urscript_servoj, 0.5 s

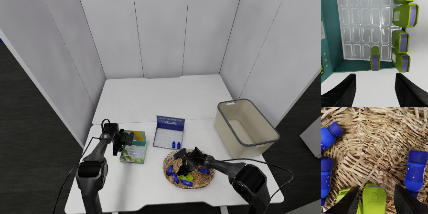R joints 36 107 -59 -5 38 10, 291 -99 66, 16 8 -98, 53 -85 1, 42. L joints -2 117 -92 -1 64 95, 430 280 122, 10 -2 -100, -98 17 -10, 47. Camera -90 43 994, 70 -1 -72, -5 -100 -3
servoj([0.6264, 1.8635, -1.0374, -0.0908, 0.6719, 0.1711]) # right
rq_move(147) # right
servoj([-0.0388, 2.0400, -1.6073, -0.0190, 1.1172, 1.6659]) # left
rq_move(134) # left

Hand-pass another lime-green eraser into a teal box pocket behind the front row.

servoj([0.6165, 1.9321, -1.0270, -0.0855, 0.5795, 0.1666]) # right
rq_move(148) # right
